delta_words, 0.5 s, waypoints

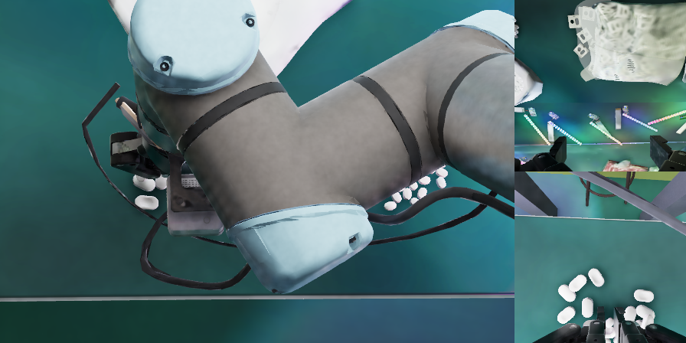R 5 776 212, 0 100 -1, -100 0 -5, 14. L -320 372 276, 0 88 47, -100 0 -1, 87. Camera 790, 8 96 27, 100 -9 0

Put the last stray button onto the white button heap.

R up 9 away 1 tipaway 1 close 13 L open 1
